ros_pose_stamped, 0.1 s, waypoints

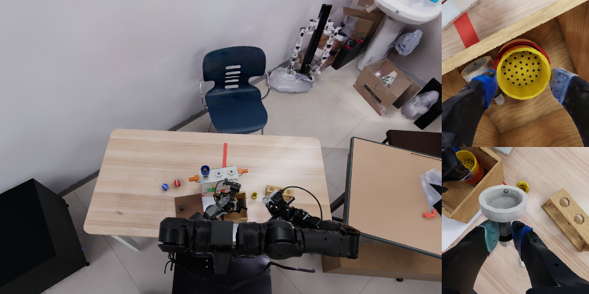R 216 -185 162, 51 49 -70, 69 -73 0, 12. L 255 -28 53, 34 -13 -93, -35 -93 1, 50. Camera -176 15 1324, 50 2 -86, 4 -100 1
right_pose: {position: {x: 0.2156, y: -0.1853, z: 0.1621}, orientation: {x: -0.858, y: -0.341, z: -0.356, w: 0.144}}
right_gripper: {position: 0.0119}
left_pose: {position: {x: 0.2548, y: -0.0284, z: 0.0526}, orientation: {x: 0.967, y: -0.177, z: 0.181, w: 0.036}}
left_gripper: {position: 0.0497}

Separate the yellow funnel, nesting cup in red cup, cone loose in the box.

right_pose: {position: {x: 0.2152, y: -0.1852, z: 0.1612}, orientation: {x: -0.858, y: -0.341, z: -0.357, w: 0.143}}
right_gripper: {position: 0.0000}
left_pose: {position: {x: 0.2562, y: -0.0289, z: 0.0468}, orientation: {x: 0.971, y: -0.177, z: 0.156, w: 0.029}}
left_gripper: {position: 0.0363}
